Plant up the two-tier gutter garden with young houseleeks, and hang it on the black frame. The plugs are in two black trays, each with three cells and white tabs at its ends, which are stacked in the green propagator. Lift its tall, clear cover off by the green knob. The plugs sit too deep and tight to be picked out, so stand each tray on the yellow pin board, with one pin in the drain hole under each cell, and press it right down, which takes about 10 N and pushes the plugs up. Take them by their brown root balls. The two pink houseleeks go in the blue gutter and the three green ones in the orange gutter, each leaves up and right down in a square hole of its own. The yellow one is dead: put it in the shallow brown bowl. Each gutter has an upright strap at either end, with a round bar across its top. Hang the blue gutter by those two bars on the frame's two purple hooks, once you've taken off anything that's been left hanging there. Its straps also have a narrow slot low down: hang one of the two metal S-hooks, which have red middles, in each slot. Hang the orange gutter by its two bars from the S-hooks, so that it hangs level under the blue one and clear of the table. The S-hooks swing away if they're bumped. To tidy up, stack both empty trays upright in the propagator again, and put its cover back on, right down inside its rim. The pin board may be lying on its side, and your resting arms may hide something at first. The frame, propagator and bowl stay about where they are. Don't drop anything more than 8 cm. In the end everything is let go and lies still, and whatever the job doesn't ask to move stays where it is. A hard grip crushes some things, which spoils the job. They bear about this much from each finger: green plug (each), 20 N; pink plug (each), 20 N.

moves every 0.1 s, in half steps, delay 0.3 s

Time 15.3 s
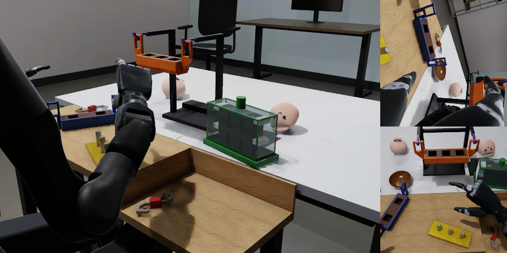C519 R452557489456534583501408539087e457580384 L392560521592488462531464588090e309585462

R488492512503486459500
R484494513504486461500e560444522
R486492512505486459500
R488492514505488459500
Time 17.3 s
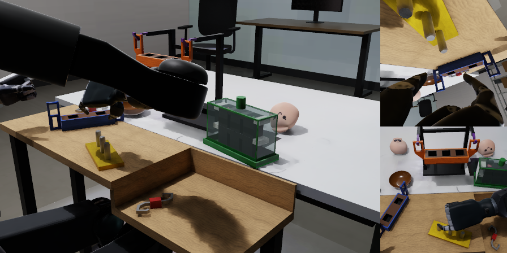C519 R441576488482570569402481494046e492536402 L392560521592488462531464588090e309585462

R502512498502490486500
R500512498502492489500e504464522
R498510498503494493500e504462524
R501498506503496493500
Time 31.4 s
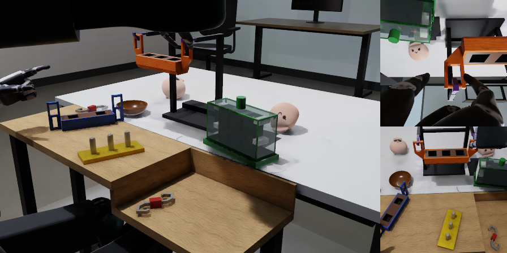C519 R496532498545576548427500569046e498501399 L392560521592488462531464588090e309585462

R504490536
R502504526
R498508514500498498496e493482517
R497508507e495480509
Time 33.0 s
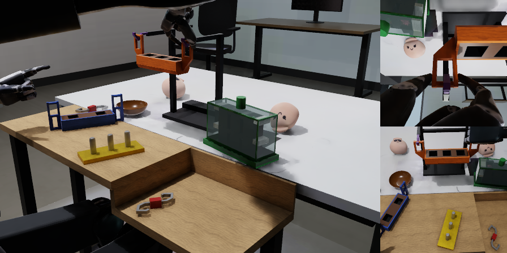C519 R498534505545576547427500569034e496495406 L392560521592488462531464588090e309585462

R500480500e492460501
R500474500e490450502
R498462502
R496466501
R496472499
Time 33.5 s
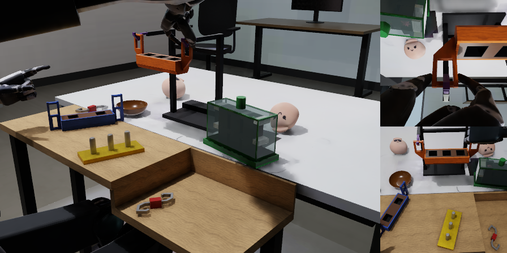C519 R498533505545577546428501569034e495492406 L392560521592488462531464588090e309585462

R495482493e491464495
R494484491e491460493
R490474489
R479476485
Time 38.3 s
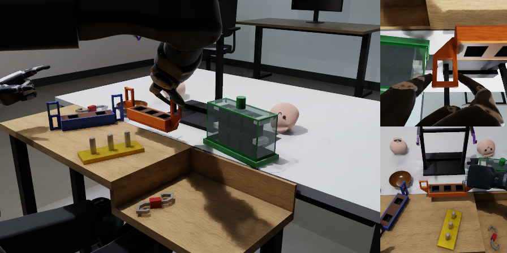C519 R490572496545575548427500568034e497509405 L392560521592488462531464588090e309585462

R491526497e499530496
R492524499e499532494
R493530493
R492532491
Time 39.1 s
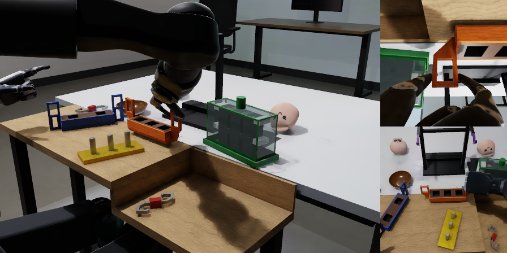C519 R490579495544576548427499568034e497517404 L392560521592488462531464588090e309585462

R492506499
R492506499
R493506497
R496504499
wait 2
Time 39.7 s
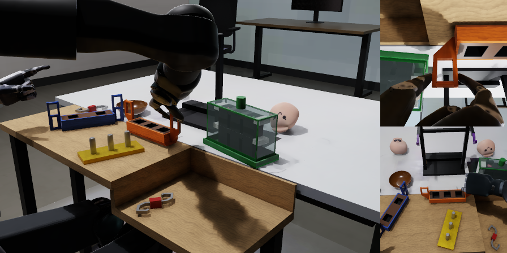C519 R490580495544576548427500568034e497517405 L392560521592488462531464588090e309585462

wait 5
R500500500500500500518
R500500500500500500518
R500500500500500500514
R500504498500500500505
R502504498
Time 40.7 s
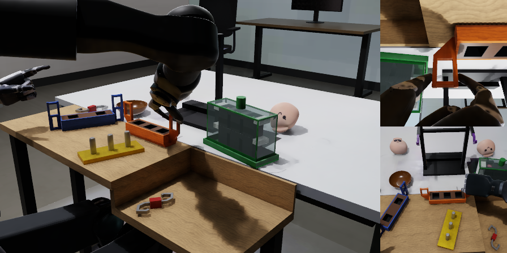C519 R489581495544576548427500568037e497518405 L392560521592488462531464588090e309585462

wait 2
R493496485
R489490471
R495476456500506500500
R510464448498514500500
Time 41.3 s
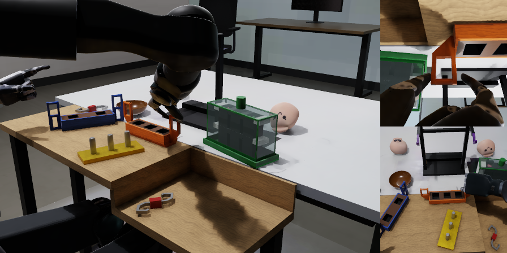C519 R489580496544576549426499568041e497517404 L392560521592488462531464588090e309585462

R532446448500526500500
R549432453500534500500e509484434
R565432465502538500500e507492442
R573456462498540502500
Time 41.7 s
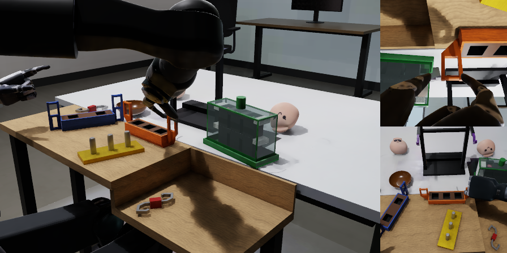C519 R487576488546576546430499571041e498515398 L392560521592488462531464588090e309585462

R578492469495540505500
R580494491499536504500e499522492
R563500500498528502500e498532498
R557514501496526503500
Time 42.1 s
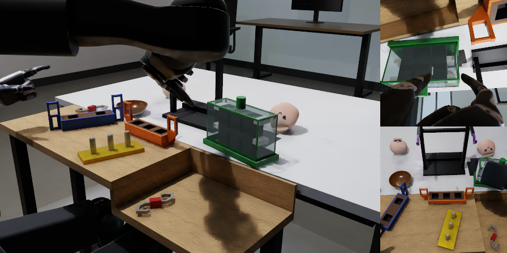C519 R499564482555576534450498587041e499512390 L392560521592488462531464588090e309585462

R559516502494528501500
R552504510498524498500
R549488514499524496500e494526525
R547478516499526494500e492528528
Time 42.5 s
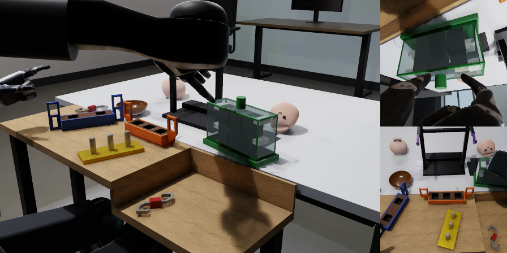C519 R512563481561576521469498595041e499515390 L392560521592488462531464588090e309585462

R541488514499522496500
R517508507496512501500
R520500509500512498500
R524494508499514496500e493524517
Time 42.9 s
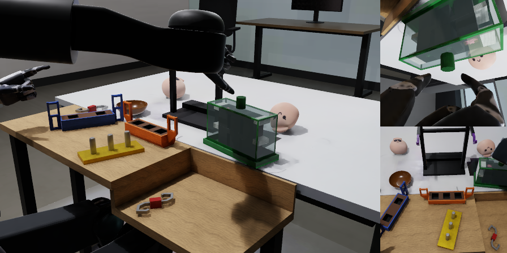C519 R523558484567574511487498599041e498518395 L392560521592488462531464588090e309585462

R524490508499512496500e493528517
R513504508498508500500
R510516500496508501500
R511508502498508498500
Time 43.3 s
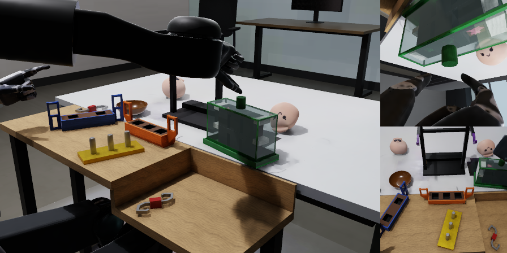C519 R529556485569572504496498600041e497520398 L392560521592488462531464588090e309585462

R511504504498508498500e492526513
R511508504498508498500e490532514
R505520503498506500500
R500526500
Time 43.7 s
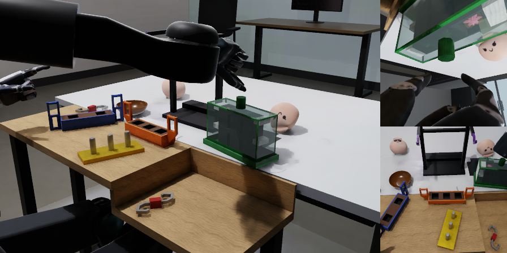C519 R531556485570571500502499600041e497522401 L392560521592488462531464588090e309585462

R500512500
R500506498
R500504498
R500504498
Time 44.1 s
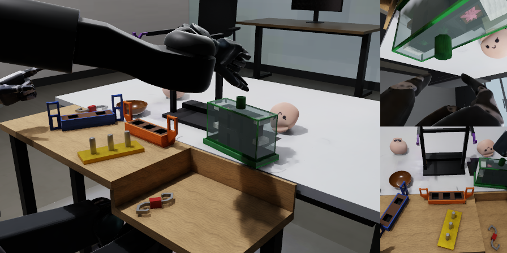C519 R533557486571570497505499600041e495526403 L392560521592488462531464588090e309585462

R500504498
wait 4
R500510500
R498520498
R496530499
R494536501e488542500
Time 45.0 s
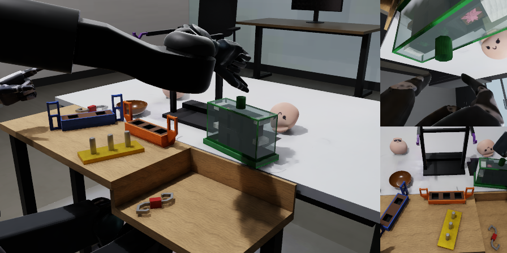C519 R533557486571570497505499600041e495526403 L392560521592488462531464588090e309585462

R494536501e486546500
R488546500
R488542498
R492528499
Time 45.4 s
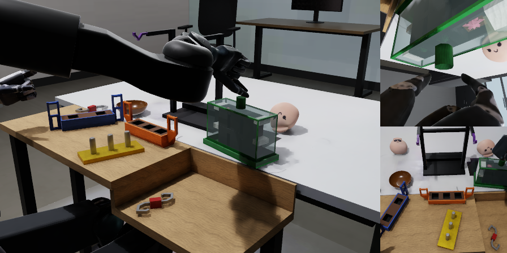C519 R533561486572569497505499600041e494530403 L392560521592488462531464588090e309585462

R496512503500500502491
R498504502500500502491e494516501
Re494514501
R498506500
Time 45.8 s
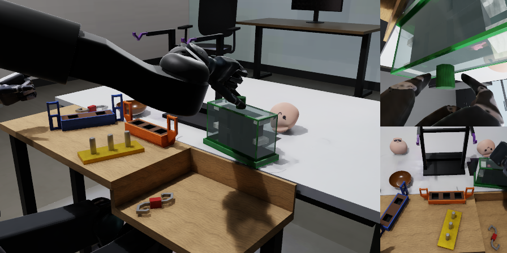C519 R531567486571570496505500600041e493535403 L392560521592488462531464588090e309585462

R498508498
hold
R500498500502500500465
R500500500502500500465
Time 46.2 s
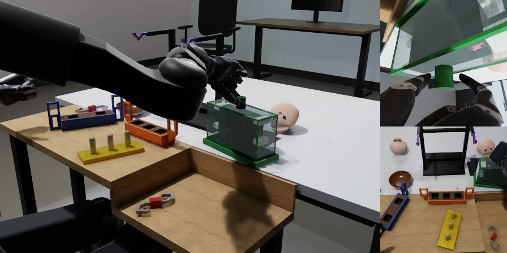C519 R531567486571571496505500600038e492537403 L392560521592488462531464588090e309585462

R502502500500500500481
R502502498500502500481
R500500500500502500481
R500494502
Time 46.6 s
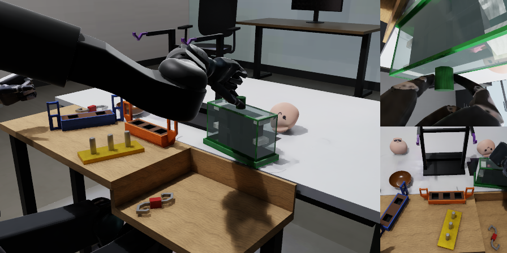C519 R531568486571571496505500600024e492537403 L392560521592488462531464588090e309585462

R503486504
R503468504
R505452503
R505426507
R508402509e511462506
R508386511505498495490e513454506
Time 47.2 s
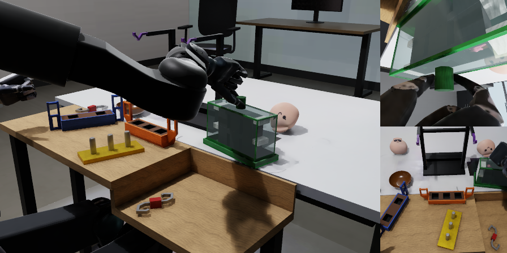C519 R531567486570572495506502600024e492536404 L392560521592488462531464588090e309585462

R506386509505498495490
R504390510505498495490
R508386509507500493490
R507398507505500495490
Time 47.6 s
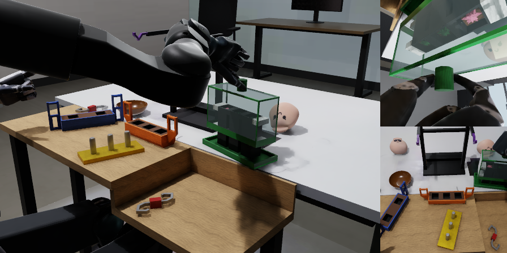C519 R531555486569573494506503600024e494530405 L392560521592488462531464588090e309585462

R505410507505498495490
R505436505505498495490
R505460503503500495490
R502476502
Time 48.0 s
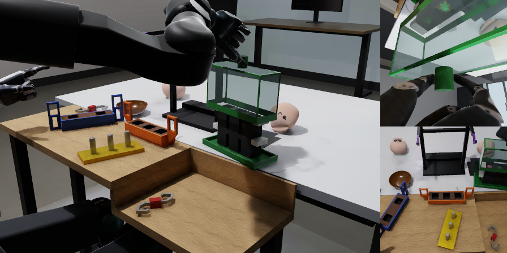C519 R531540486569572494506503600024e495522406 L392560521592488462531464588090e309585462

R503480504
R501480504
R501480504
R501484504
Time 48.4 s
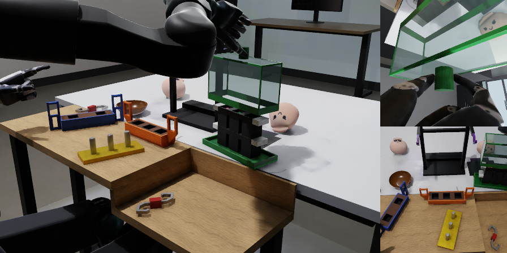C519 R532536486569572494506502600024e496520406 L392560521592488462531464588090e309585462

R502490502
R500494500
hold
hold
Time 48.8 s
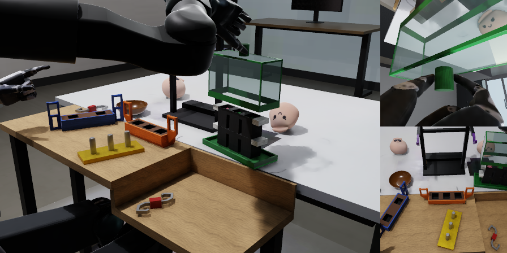C519 R532534487570571495506501600024e496519407 L392560521592488462531464588090e309585462

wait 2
R522500486500504500490
R542500471500508500490
R560498456500510500490
R568502448500512500490
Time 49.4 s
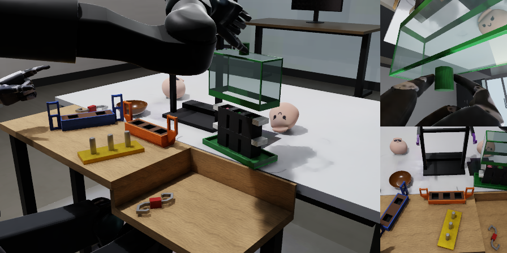C519 R532534487570571495506501600024e496518406 L392560521592488462531464588090e309585462

R566504446500512500490
R566504446500512500490
R566504446500510500490
R568502444500510502490
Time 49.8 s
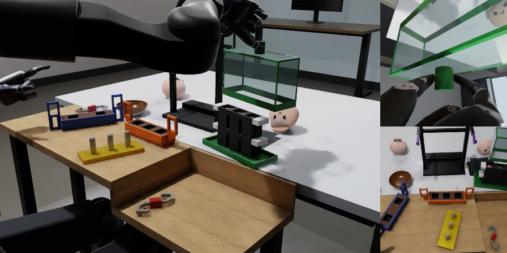C519 R542532480570571492511500599024e497517402 L392560521592488462531464588090e309585462

R567508442500510502490
R568512444502510500490
R562516447502510500490
R561530449498508500490e502494477
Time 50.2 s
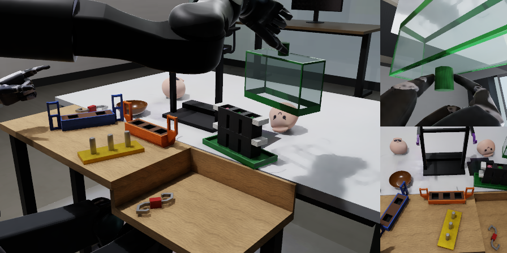C519 R554532471570571489516499599024e498516396 L392560521592488462531464588090e309585462

R559540452498506500490e503496481
R555538454498508500490
R554542457500508500490
R550558461496506501490
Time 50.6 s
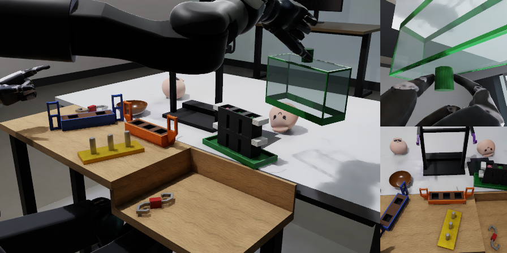C519 R564536463569571488520498598024e499515392 L392560521592488462531464588090e309585462

R543562465494504503490
R534568472496504503490
R527572479
R512578488e496524511
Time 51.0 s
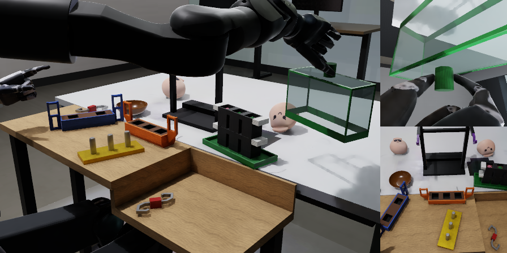C519 R575542455569571485523498597024e499516391 L392560521592488462531464588090e309585462

R503578493e496524511
R500548498
R498538500
R500538500
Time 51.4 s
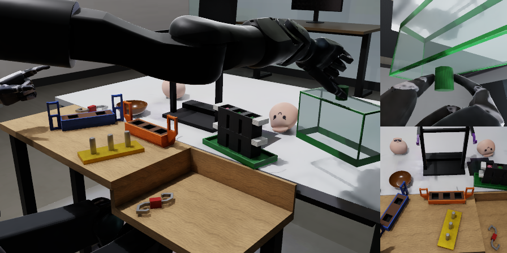C519 R580554452569571483524499597024e498520393 L392560521592488462531464588090e309585462

R499544496
R497536496
R498530498
R500526498
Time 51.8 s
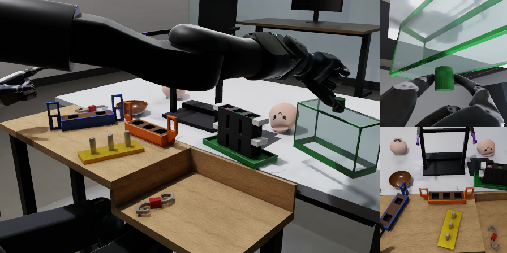C519 R579560453568571484524499597024e498523394 L392560521592488462531464588090e309585462

R502526498
R501526496
R500522498
R500522498
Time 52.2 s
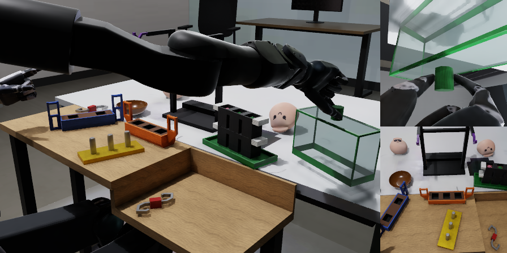C519 R579564453568572484524499597024e497525395 L392560521592488462531464588090e309585462

R500522498
R500516498
R499512496
R501508496
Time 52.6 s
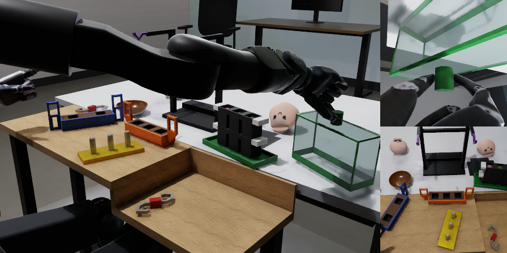C519 R579567453568572484524499597024e497526396 L392560521592488462531464588090e309585462

R501506496
R501506496
R501506496
R501506496
hold
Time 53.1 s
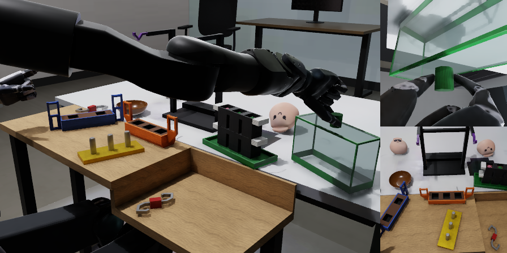C519 R579568453568572484524499597024e496527396 L392560521592488462531464588090e309585462

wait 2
R498502500498500500525
R500502500498500500525
R500502500498502500518
R498502500500500500505
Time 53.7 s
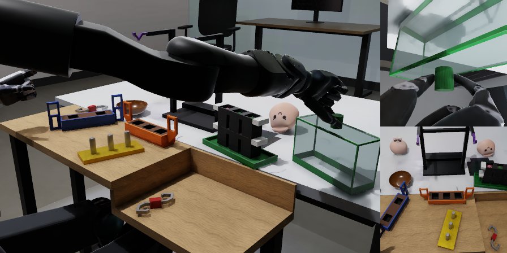C519 R579569452568571484524499597024e496527396 L392560521592488462531464588090e309585462

hold
hold
hold
R508488497
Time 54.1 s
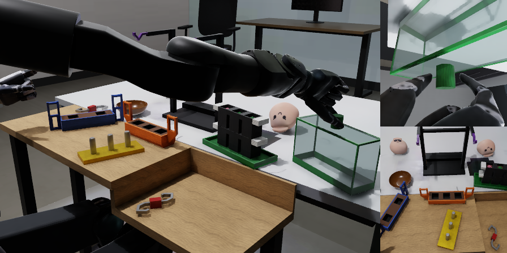C519 R580568452569571483525499597038e496527397 L392560521592488462531464588090e309585462

R515474495
R513458494503502504500
R507446495508504509500
R492448489515510516500
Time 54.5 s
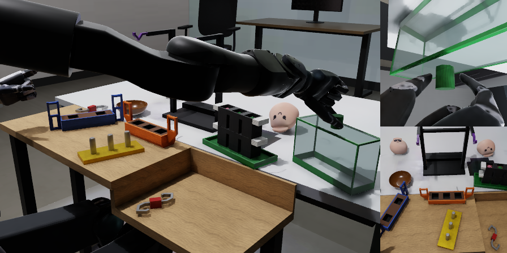C519 R580568452568571483524500597038e496527396 L392560521592488462531464588090e309585462

R478450487520512521500
R467458483522512525500
R463462474522516525500
R459476474521518527500
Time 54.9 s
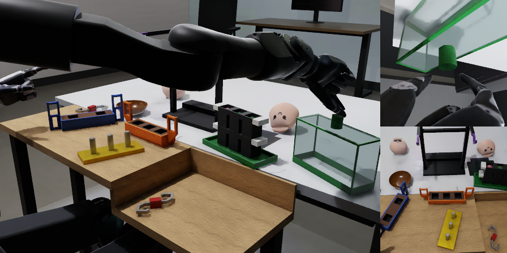C519 R579560451561578485529496596038e498522394 L392560521592488462531464588090e309585462

R454488479521518527500e502492451
R448504492519518527500e500502465
R445510499515520528500
R439522512515520530500
